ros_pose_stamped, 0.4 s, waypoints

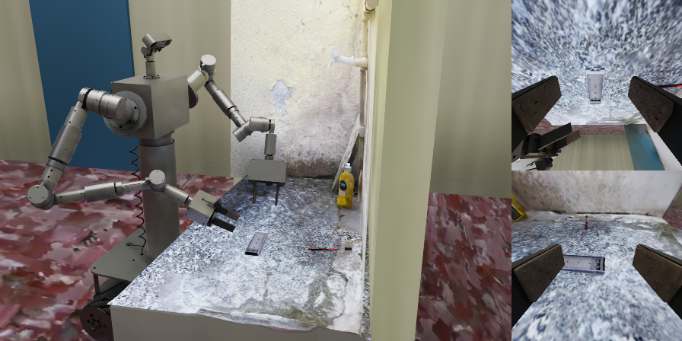R 438 -306 123, 89 19 -42, 21 -98 0, 77. L 486 -96 123, 4 -38 -92, 99 11 0, 78. Camera 1024 -1675 859, -32 88 -34, 94 34 0
right_pose: {position: {x: 0.4383, y: -0.3058, z: 0.1228}, orientation: {x: -0.837, y: -0.087, z: -0.537, w: 0.058}}
right_gripper: {position: 0.0774}
left_pose: {position: {x: 0.4862, y: -0.0960, z: 0.1229}, orientation: {x: 0.653, y: 0.731, z: -0.131, w: 0.146}}
left_gripper: {position: 0.0780}

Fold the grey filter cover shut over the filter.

finished: true
